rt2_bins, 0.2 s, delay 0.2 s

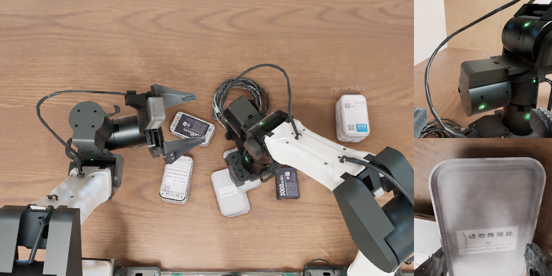R 238 -34 20, -9 16 -98, 38 -91 -18, 59. L 293 74 225, 20 -98 -1, -98 -20 2, 75. Camera 26 38 890, 33 2 -95, 0 -100 -2

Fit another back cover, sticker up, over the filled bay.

0 116 136 129 113 123 121 111 128 128 128 128 128 128 53
